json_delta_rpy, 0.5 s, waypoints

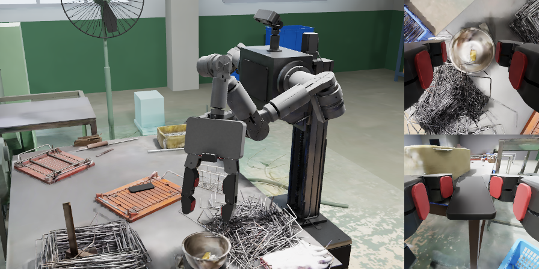R 195 -603 13, 95 27 -13, 27 -96 -2, 49. L 532 588 182, 20 24 -95, 74 -67 -2, 106. Camera 949 1676 859, -32 -88 -34, -94 34 0

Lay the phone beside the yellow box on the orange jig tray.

{"right": {"position": {"x": -0.2, "y": -2.5, "z": 7.3}, "rotation": {"roll": 0.0, "pitch": 0.0, "yaw": 0.1}, "grip": 0.36}, "left": {"position": {"x": -0.1, "y": 0.0, "z": -0.2}, "rotation": {"roll": 0.0, "pitch": 0.0, "yaw": 0.1}}}
